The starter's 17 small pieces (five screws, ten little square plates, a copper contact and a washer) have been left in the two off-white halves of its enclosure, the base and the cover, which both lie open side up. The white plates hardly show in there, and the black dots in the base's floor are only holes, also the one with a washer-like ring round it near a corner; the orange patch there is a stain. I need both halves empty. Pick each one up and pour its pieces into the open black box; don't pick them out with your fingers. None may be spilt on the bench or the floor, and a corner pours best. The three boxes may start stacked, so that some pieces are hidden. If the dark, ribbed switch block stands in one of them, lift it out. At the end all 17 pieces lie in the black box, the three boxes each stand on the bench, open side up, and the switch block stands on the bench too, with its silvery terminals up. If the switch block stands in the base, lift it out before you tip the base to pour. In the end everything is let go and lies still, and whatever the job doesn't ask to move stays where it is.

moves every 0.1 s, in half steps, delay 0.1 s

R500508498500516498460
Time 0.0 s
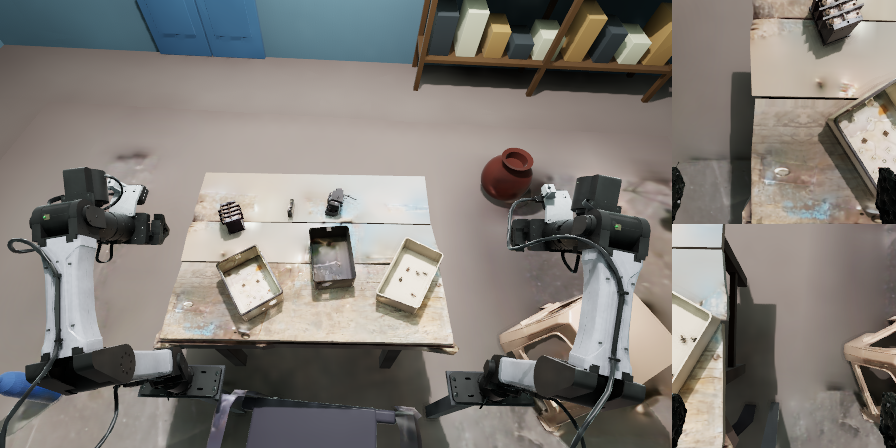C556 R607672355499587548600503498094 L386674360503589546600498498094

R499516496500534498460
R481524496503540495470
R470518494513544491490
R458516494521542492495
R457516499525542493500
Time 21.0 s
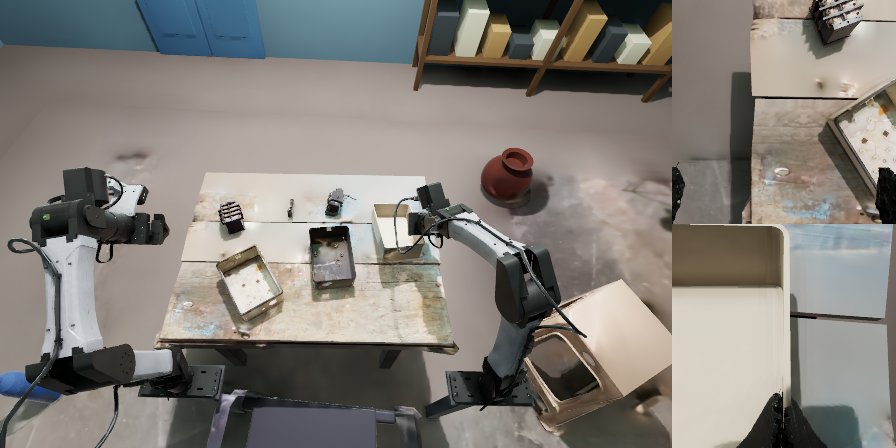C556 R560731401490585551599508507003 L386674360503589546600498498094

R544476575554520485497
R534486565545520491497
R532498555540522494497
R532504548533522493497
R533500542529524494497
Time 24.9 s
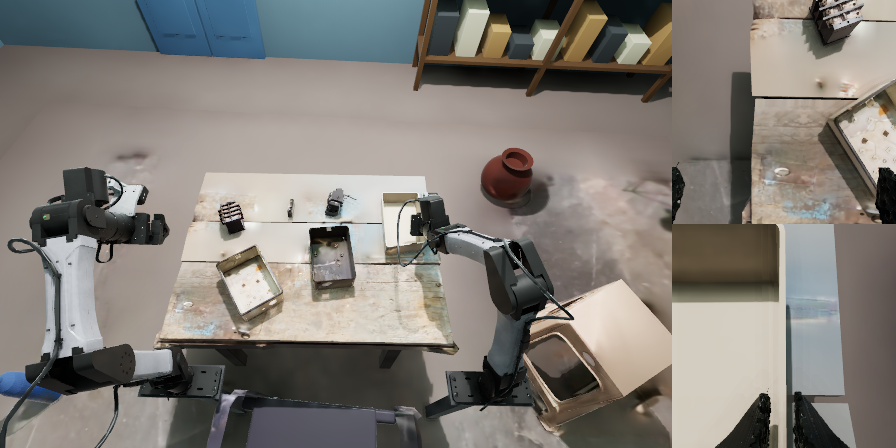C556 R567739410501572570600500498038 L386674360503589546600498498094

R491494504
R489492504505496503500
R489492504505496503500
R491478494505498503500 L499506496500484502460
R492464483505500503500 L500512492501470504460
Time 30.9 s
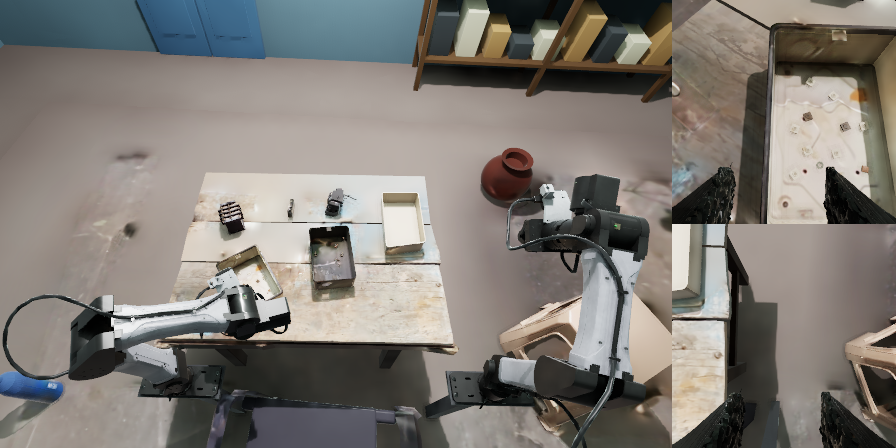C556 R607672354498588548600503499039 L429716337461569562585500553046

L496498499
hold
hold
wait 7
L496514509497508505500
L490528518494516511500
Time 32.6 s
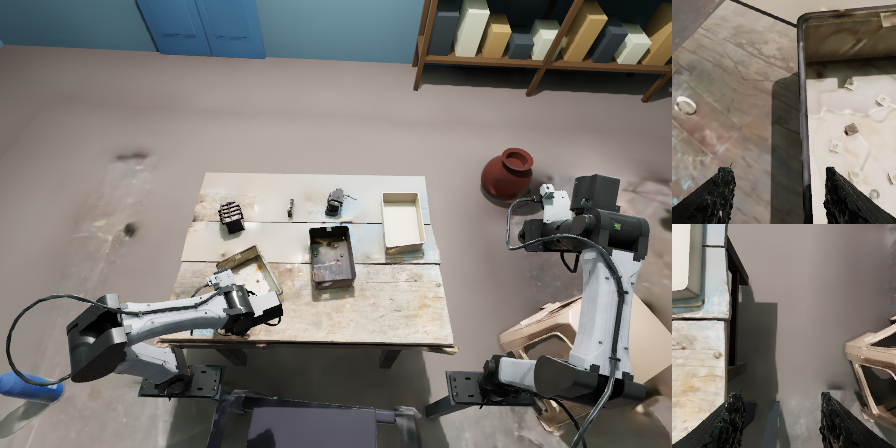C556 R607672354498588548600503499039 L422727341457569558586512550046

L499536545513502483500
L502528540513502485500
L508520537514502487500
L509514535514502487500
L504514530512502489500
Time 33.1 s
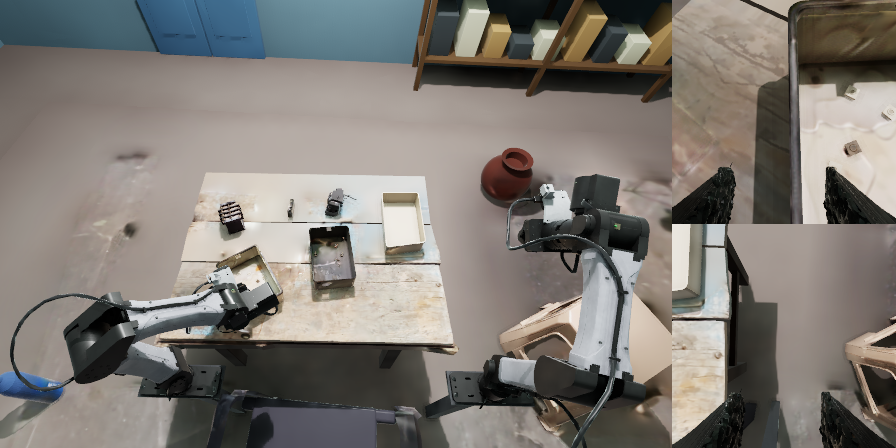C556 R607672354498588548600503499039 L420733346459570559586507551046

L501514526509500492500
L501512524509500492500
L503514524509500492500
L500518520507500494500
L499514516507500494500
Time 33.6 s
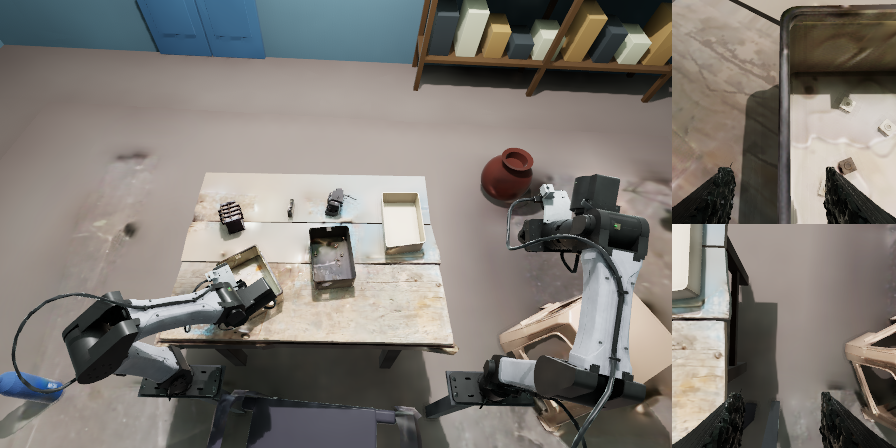C556 R607672354498588548600503499039 L419736349460570560585504552046

L503510514507502494500
L502506512507502494500
L504504511505500497500
L504502509505500497500
L502502510505500495500
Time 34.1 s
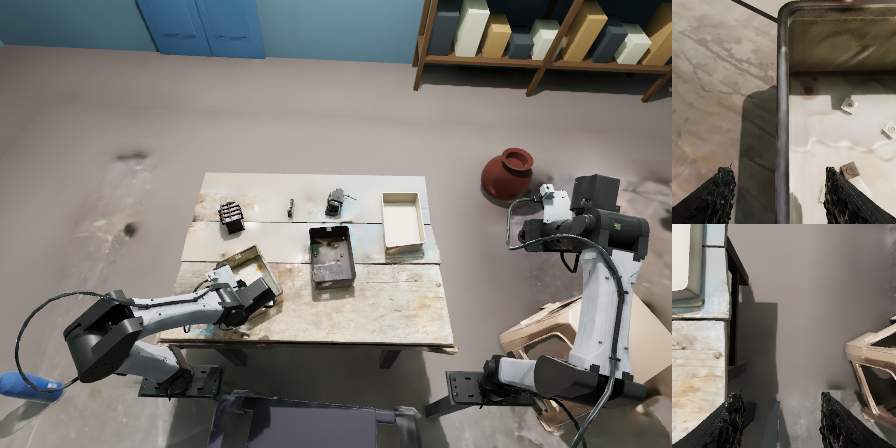C556 R607672354498588548600503499039 L419737349461570560586504552046

L502500510505500497500
L501500506
L503498504
hold
hold
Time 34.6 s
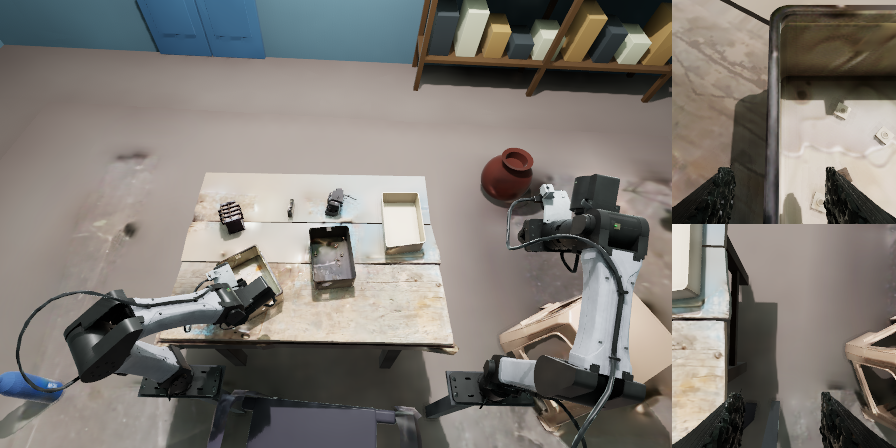C556 R607673355498588548600503499039 L419737350462569561586501552046

hold
hold
L500500498500500500460
L500500498500500500460
L498500498500500500476
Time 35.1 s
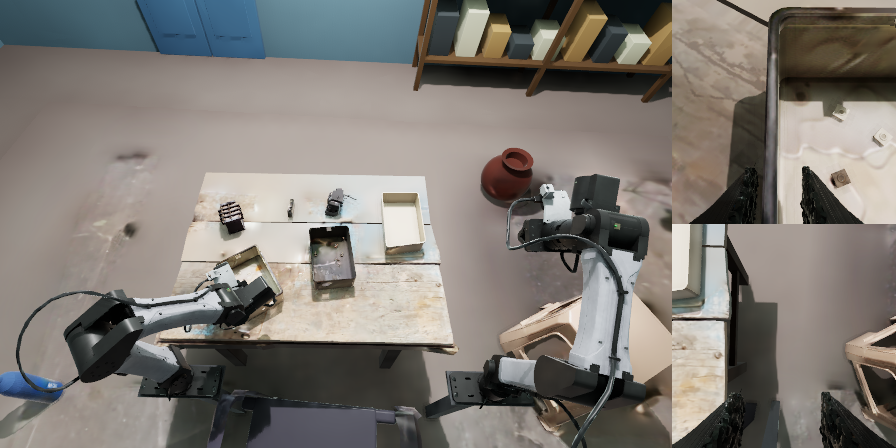C556 R607673355498588548600503499039 L419736351462568563586499552004

L496506493
L496508493
L496508493
L496508493
L496494493
L496478493
L516448491489504494498
L539418490483510489498
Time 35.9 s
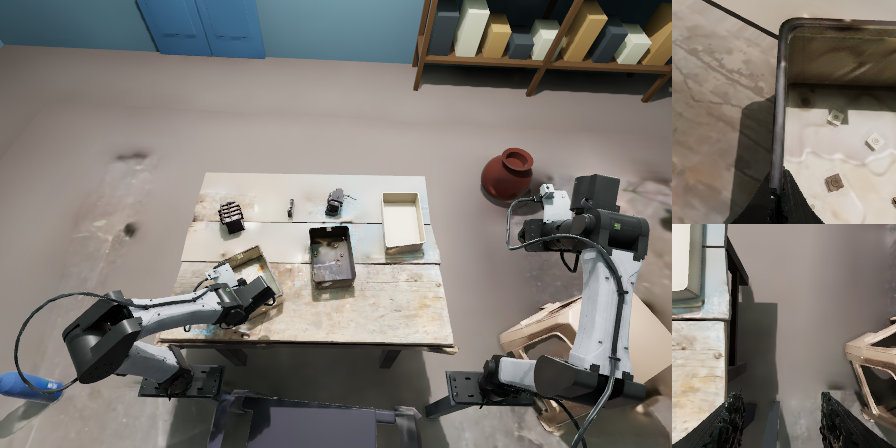C556 R607673355498588548600503499039 L419735350462569562586501551002

L573398499481514475499
L600386508484516462499
L613386514488516451499
L615390513489516445499
L607398513487514446499
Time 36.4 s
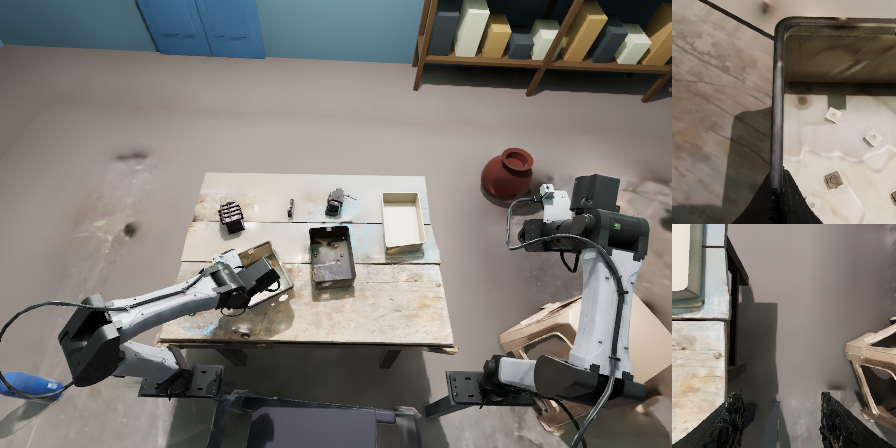C556 R607673355498588548600503499039 L432722350478583551589495546002

L603402514487514448499
L602404518489512447499
L603408526491510447499
L602414530489508447499
L606416531491508447499
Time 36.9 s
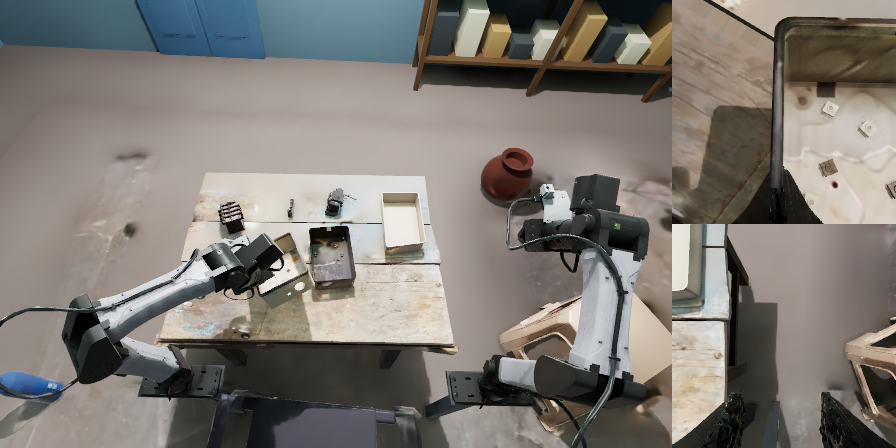C556 R607673355498588548600503499039 L446711351501592540588481543002

L585426527497508456499
L566438521503506465499
L546446517507504472499
L541446520509504476499
L542444524511502475499
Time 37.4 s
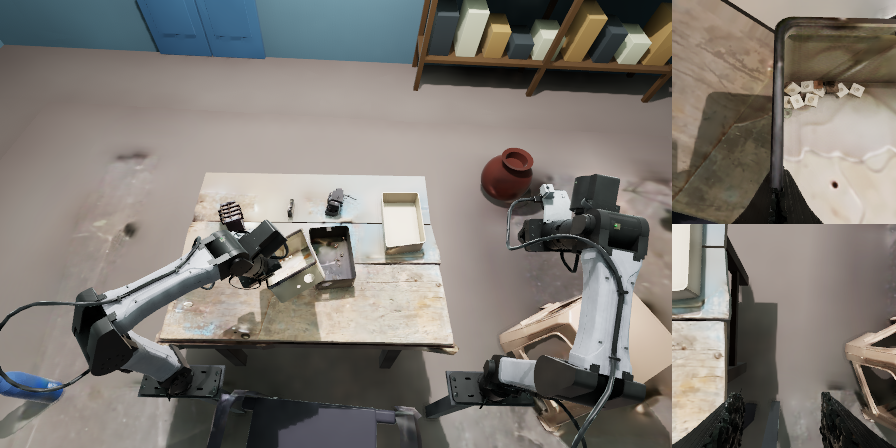C556 R607673355498588548600503499039 L452709351509594534587476543002

L542444526513502475499
L538448527512502477499
L531462522510502482499
L522474518509502486499
L517486511506502491499
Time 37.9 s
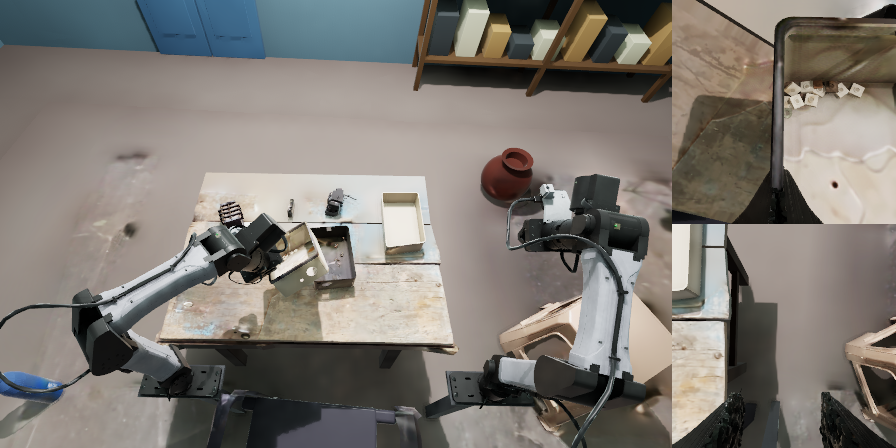C556 R607673355498588548600503499039 L456703354517592536585468542002

L509490506505500495499
L505492503
L503494504
L500494502
L500494500
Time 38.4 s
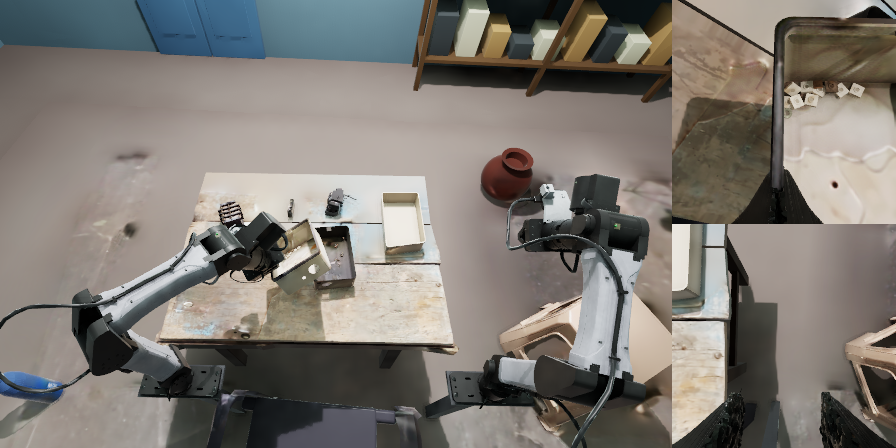C556 R607673355498588548600503499039 L457703355519591537584465541002

L500496500
L498496500
L498496500
L498496500
L498496500
L498496500
L498496500
L498496500
L521492494492506489499
L544490485483510477499
L569482486475514466499
L583486487468516462499
L591496496464516463499
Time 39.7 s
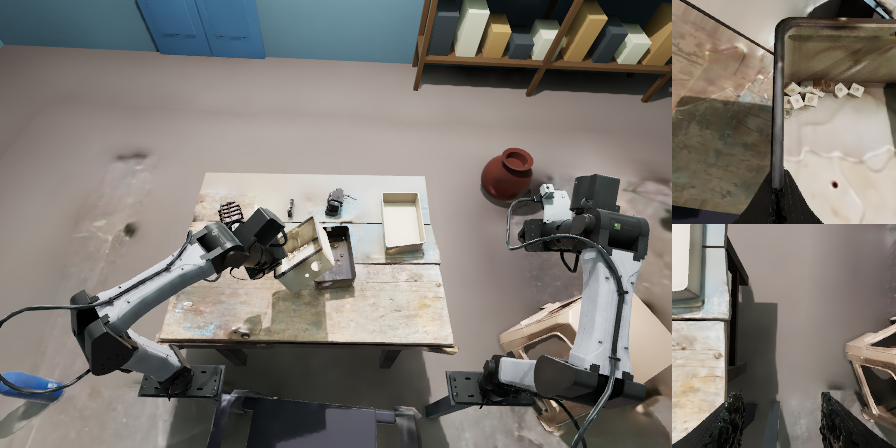C556 R607673355498588548600503499039 L463697354532589533581456539002

L596510499460516463499
L598522498458518464499
L597522496455518460499
L596522499455518458499
L594520499454518456499
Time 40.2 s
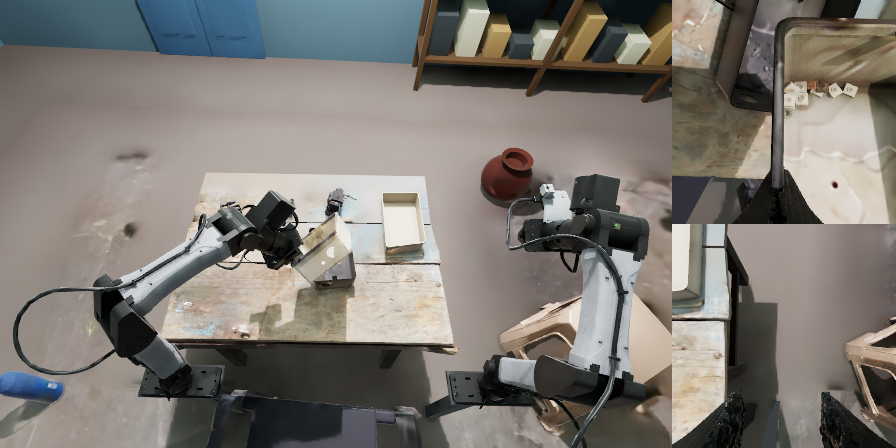C556 R607673355498588548600503499039 L478698357550585515575449543002

L587520498454518456499
L581522498454520456499
L567522497452520457499
L556520497450520455499
L540518496450520455499
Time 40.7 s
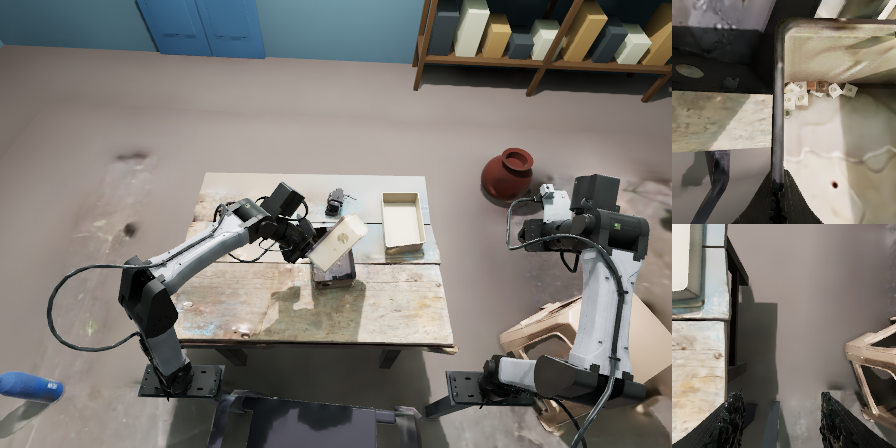C556 R607673355498588548600503499039 L488703361566575496566445550002

L527516494448520456499
L515512495448518454499
L507514493446518454499
L502514489444518454499
L497520484441518453499
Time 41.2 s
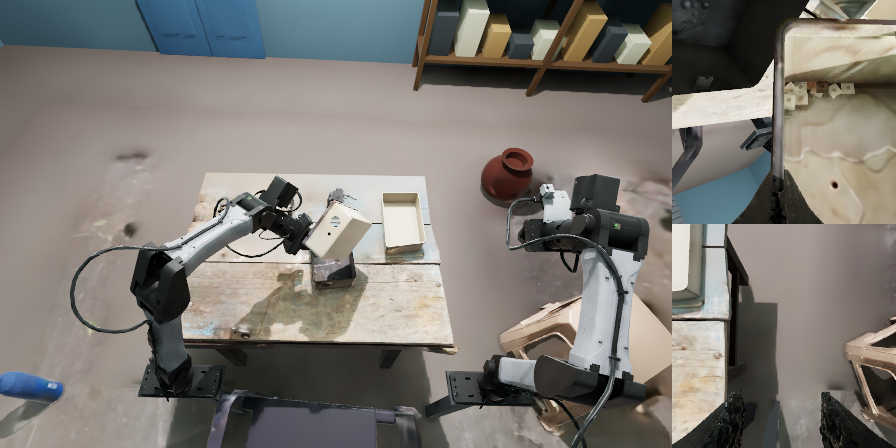C556 R607672355498588548600503499039 L488705367579559482556443560002

L494526481440516455499
L490528482440516457499
L493522475448516464499
L490518473452514465499
L488512472452514467499
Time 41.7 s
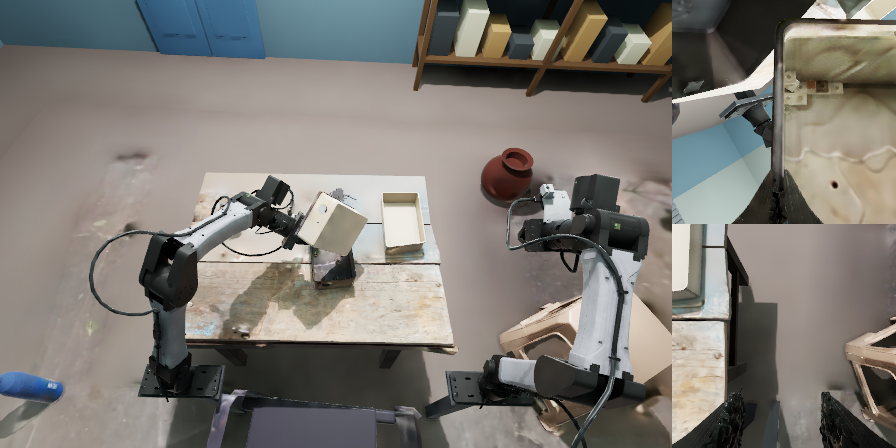C556 R607672355498588548600503499039 L487709371586543474548446569002

L488512474452514467499
L488514474457514470499
L487514474457512470499
L485508475455512468499
L483508475452514467499
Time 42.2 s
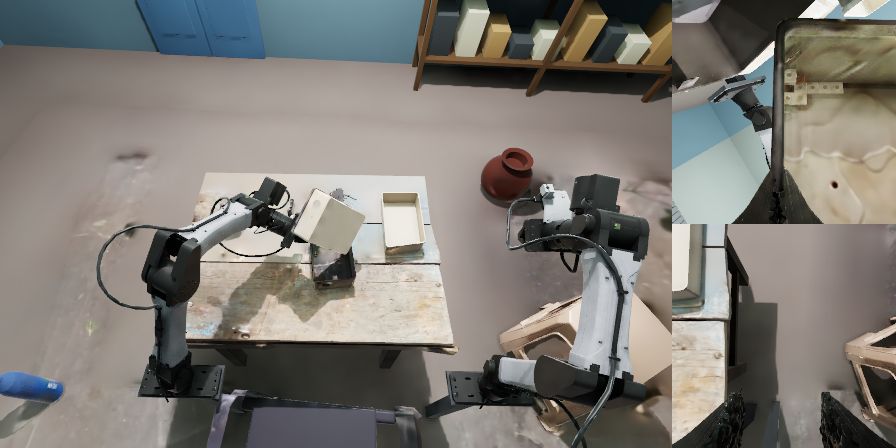C556 R607672355498588548600503499039 L485710373590533471543448574002

L483510475455514468499
L484512473458514474499
L490506469463512477499
L491504465465514479499
L491504465467514478499
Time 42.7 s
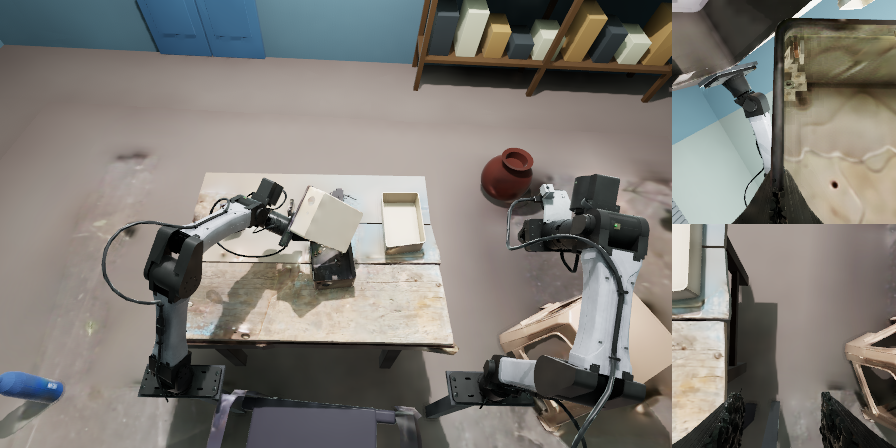C556 R607672355498588548600503499039 L484710374591527469540450577002

L490506463467514480499
L489506466470512482499
L490498471476510482499
L494484479482508483499
L497472486489508484499
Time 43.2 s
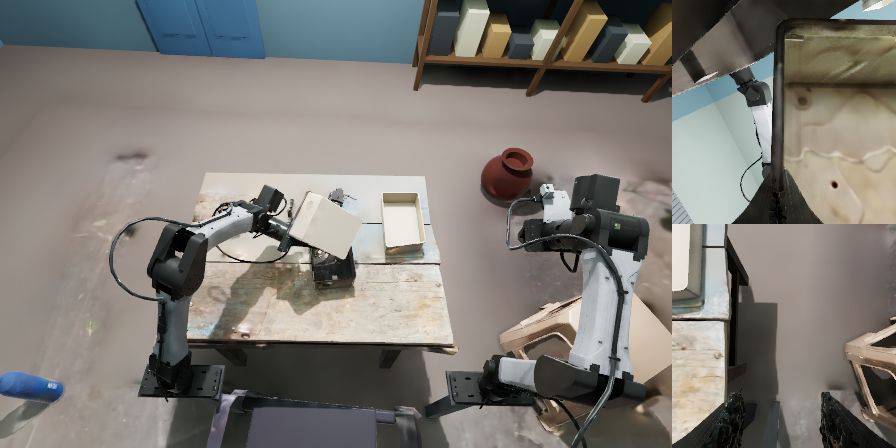C556 R607672355498588548600503499039 L483715371591521465541458581002

L500470490493506485499
L500478492496506489499
L501484496496504493499
L502490498
L502494502
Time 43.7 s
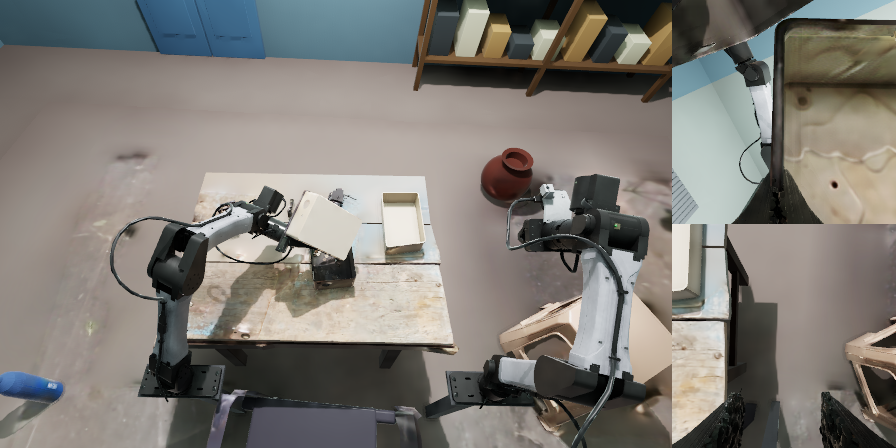C556 R607672355498588548600503499039 L483712369591513461541458581002

L503496504
L503496504
hold
hold
hold
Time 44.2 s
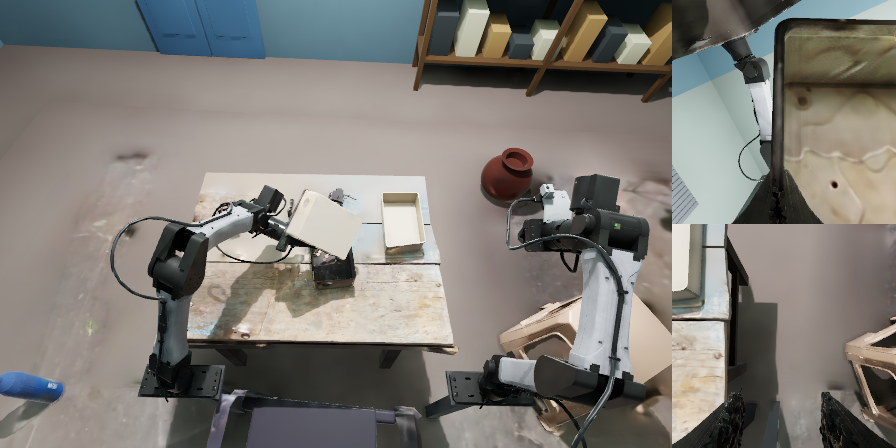C556 R607672355498588548600503499039 L483711370591513461541458581002

hold
L502504502511496514499
L505508503522494526499
L510492500532492536499
L511470494537490541499
L515446483545492542499
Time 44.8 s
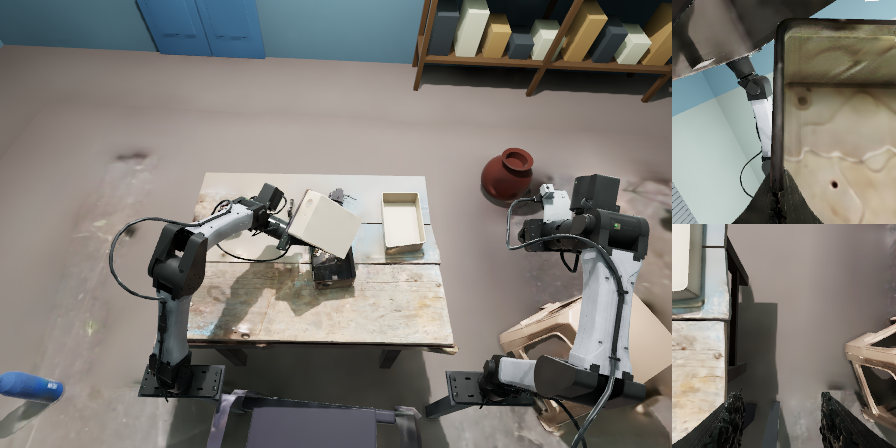C556 R607672355498588548600503499039 L483713372590527465543458580002

L517422474551496539499
L505412474554496536499
L487420476553494538499
L463440477549488541499
L447454480546486544499
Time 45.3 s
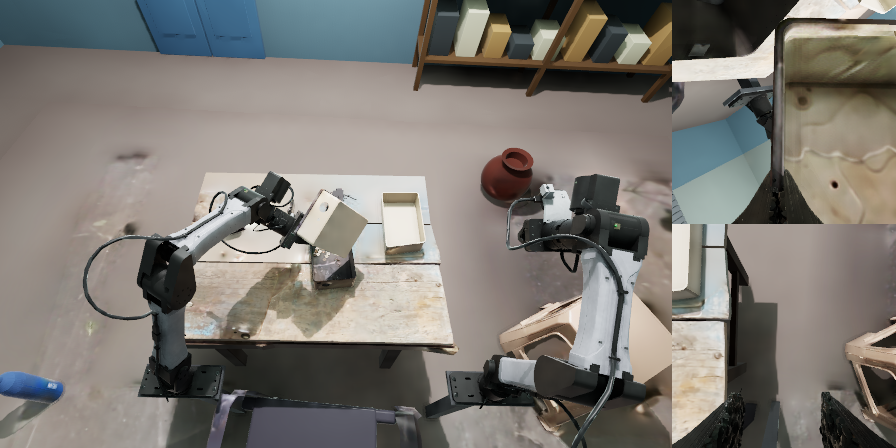C556 R607672355498588548600503499039 L485702366581552474553450568002

L437462480546484546499
L430468480546484546499
L425474481547484548499
L420482480545484548499
L412496481543484550499
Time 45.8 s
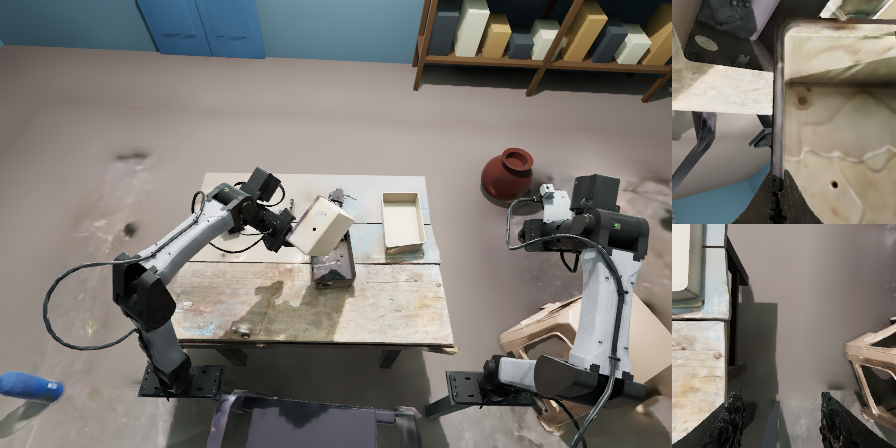C556 R607672355498588548600503499039 L475695362568573492562449560002

L409506486541482551499
L406514491543482552499
L405516495543482552499
L406518501545482552499
L407518505545480552499
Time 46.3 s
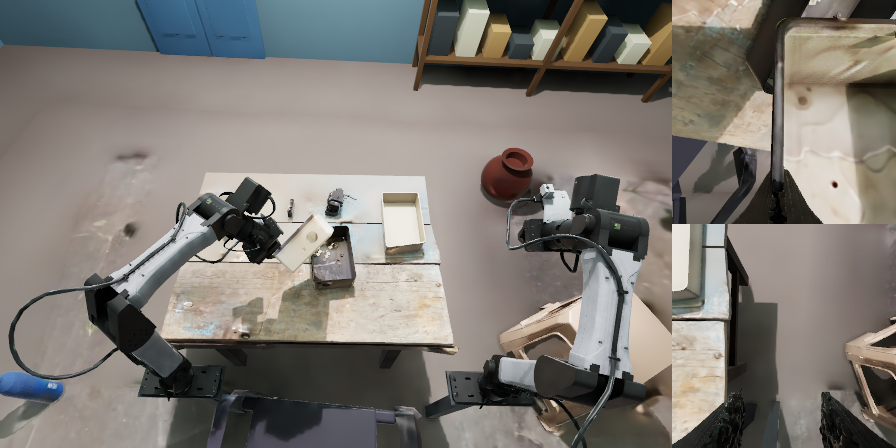C556 R607672355498588548600503499039 L462697356547588506572458555002

L406522511548480553499
L405522515550480553499
L404522518550480553499
L403520524552478553499
L406518528556478552499
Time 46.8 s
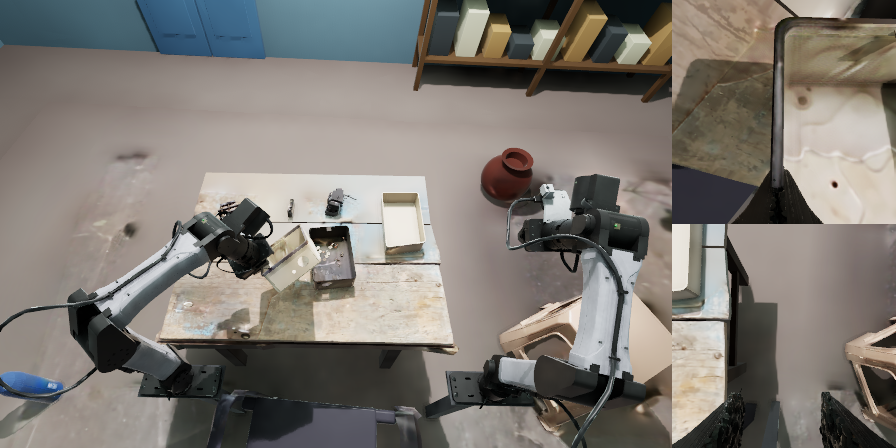C556 R607672355498588548600503499039 L450705351522596519581471551002

L406516531558478551499
L408512537559478551499
L411508543563476548499
L411506545565476548499
L411506543567476548499
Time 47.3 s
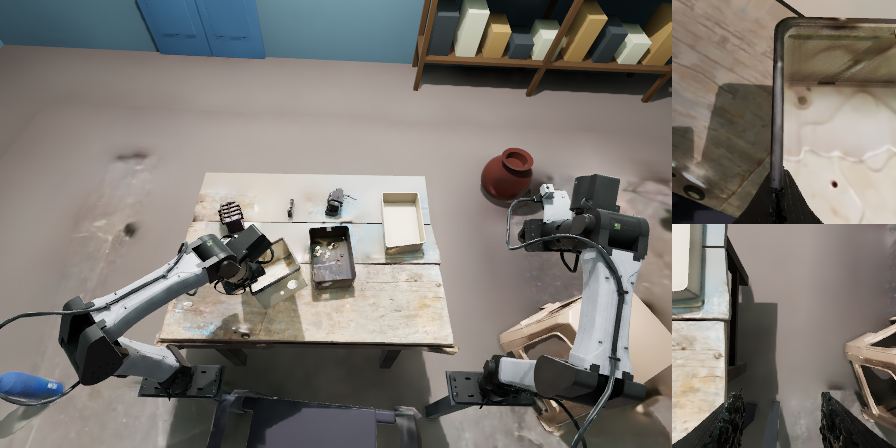C556 R607672355498588548600503499039 L437714347495595532587489547002

L409506543569476547499
L409504543571476547499
L414512540570478545499
L420516537568480541499
L437500540562482532499
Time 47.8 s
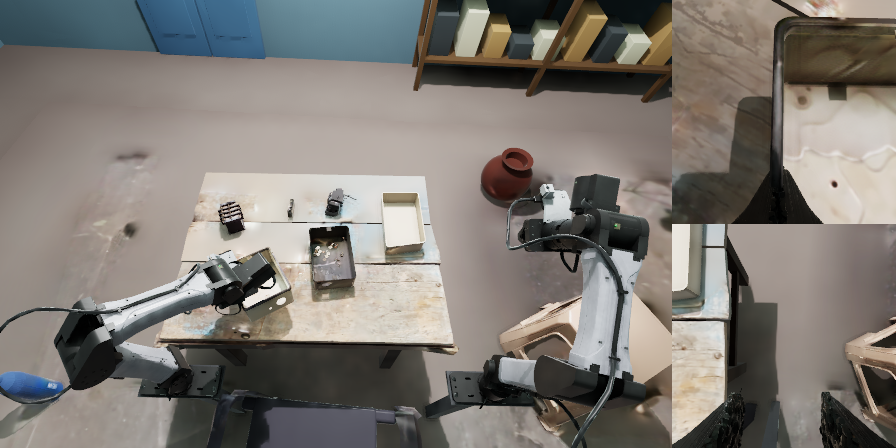C556 R607672355498588548600503499039 L426727345473585544588504547002

L451498541556484523499
L464496544553486518499
L467506539548488517499
L464506534543488520499
L463502528539490521499
